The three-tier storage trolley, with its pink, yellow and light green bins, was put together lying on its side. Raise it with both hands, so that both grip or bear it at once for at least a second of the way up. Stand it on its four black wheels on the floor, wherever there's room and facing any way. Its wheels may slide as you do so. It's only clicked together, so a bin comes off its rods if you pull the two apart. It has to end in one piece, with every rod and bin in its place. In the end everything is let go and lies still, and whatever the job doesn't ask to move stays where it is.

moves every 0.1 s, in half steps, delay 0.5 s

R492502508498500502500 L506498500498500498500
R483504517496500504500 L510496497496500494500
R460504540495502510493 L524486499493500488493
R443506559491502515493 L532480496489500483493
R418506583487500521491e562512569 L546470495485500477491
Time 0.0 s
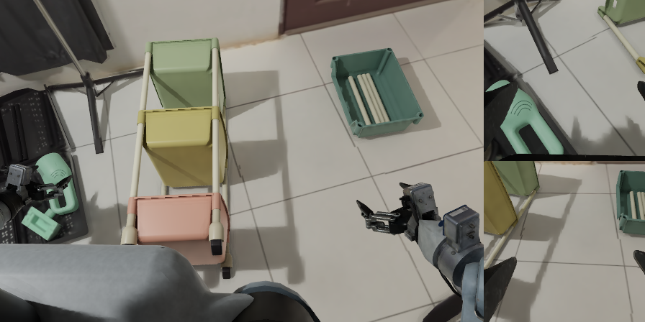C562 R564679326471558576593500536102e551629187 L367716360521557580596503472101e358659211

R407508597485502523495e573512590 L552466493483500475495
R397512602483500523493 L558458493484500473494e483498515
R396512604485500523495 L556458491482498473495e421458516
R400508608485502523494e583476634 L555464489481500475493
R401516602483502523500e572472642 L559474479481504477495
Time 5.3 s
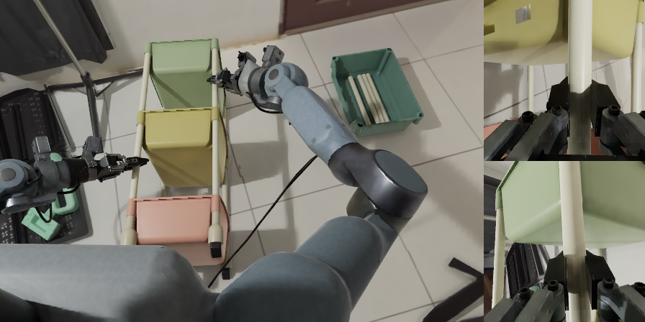C562 R468700421434555551565576504014e554637301 L433701357573553543558419501014e326643252

R496358498538500504490 L511434523538502498490
R494358498540498504490 L512436529540502498490
R496368494540498504490 L512444533540502498490
R495374490542498504490e513508473 L512450537540502498490
R497390482542498504490e508518469 L510464538540502498490
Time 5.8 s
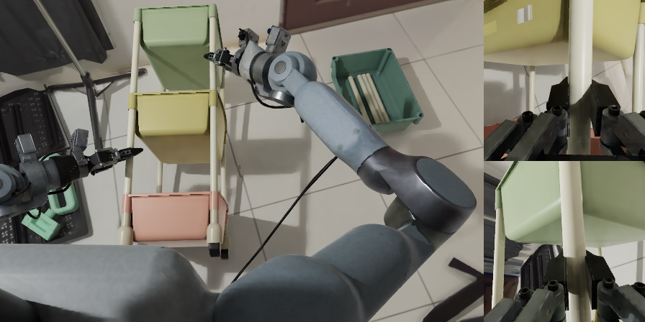C562 R470669419434541563565573520014e565631294 L433684358573542554559422482014e322635250

R499400478540500506490 L508470538540502498490
R496420470540500506490 L506482538540502498490
R496430466540498504490 L506490538542502498490e540554506
R496454460540498502490 L506506536542500498490e548560507
R496464456540498504490 L504514536540500498490
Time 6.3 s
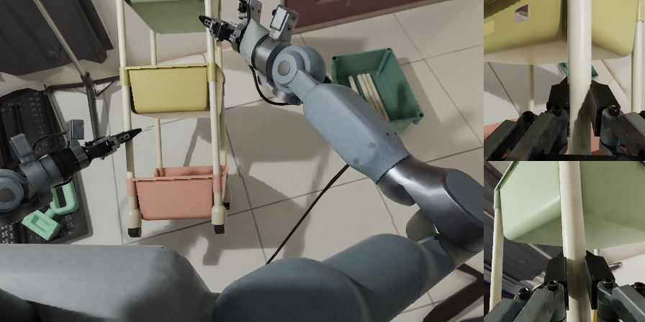C562 R471639418434515574565561546014e571629287 L435674366573522565560434454014e324639249

R496506436534498502490 L501544516536502500490
R498540418532500500490e501536446 L502568496534502502490
R498548418520498501490e503530446 L501564478520502505490
R496534428512498501490 L500542470512502505490
R493512446508496500490 L501516476508502504490e511510483
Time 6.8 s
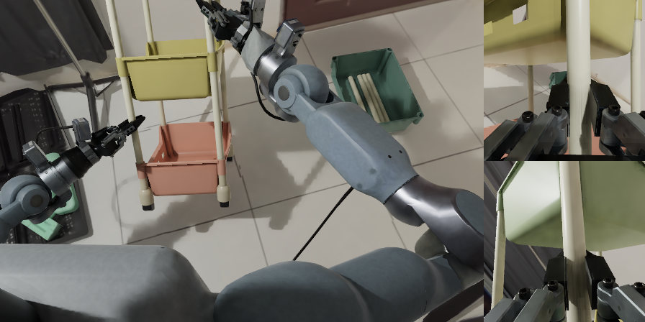C562 R472624411434486574564542565014e573631279 L436675374574497567559455433014e333651250

R492510462504496498490 L501512484e511508483
R493508480 L502504494
R493506488
R494506494
R494504494
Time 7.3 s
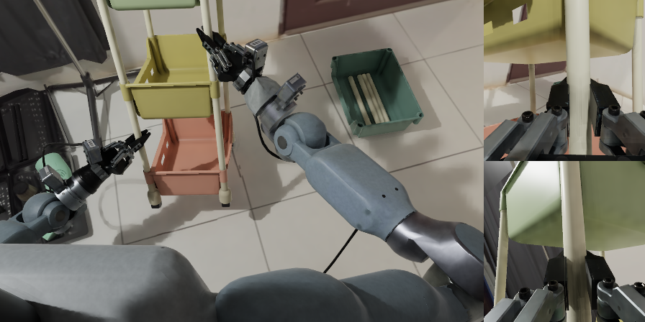C562 R473630394434472570564529571014e575635270 L436687369576487564559470425014e340658250

R494504494
R494504494
R494504494
R494504494
R496504496
R496504496
R496504496
R496504496
R496504496
R496504498
R496504498
R496504498
R496504498
R496504498
R496504498
R497508474502500500490 L501506488504500504490
R497512450506498498490 L503516474506502506490
R497522414510496495490 L503530450509504512490
R498530390514496491490 L506542436509506518490
R498540382514498491490e514494423 L506550428507506518490e502496458
R500544386514498491490e506502420 L506552430509506518490e509502453
